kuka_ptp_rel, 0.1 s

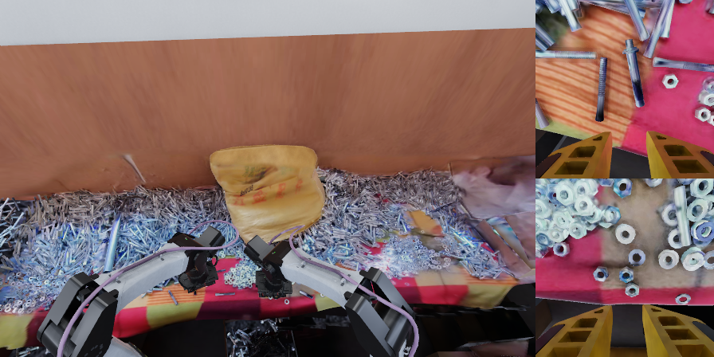R joints 50 111 80 -54 -3 44, 232 -16 367, 1 10 -100, 12 -99 -10, 22. L joints -28 91 57 -55 -6 -54, 244 200 372, 7 8 -99, 44 -90 -4, 25. Camera -63 -19 1189, 69 3 -73, 6 -100 1

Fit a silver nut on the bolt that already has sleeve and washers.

R: PTP_REL {A1 -0.16, A2 0.39, A3 0.01, A4 0.11, A5 -0.44, A6 0.27}
R: GRIP(22.2)
L: PTP_REL {A1 0.40, A2 1.24, A3 0.18, A4 0.45, A5 0.35, A6 -0.67}
L: GRIP(18.4)
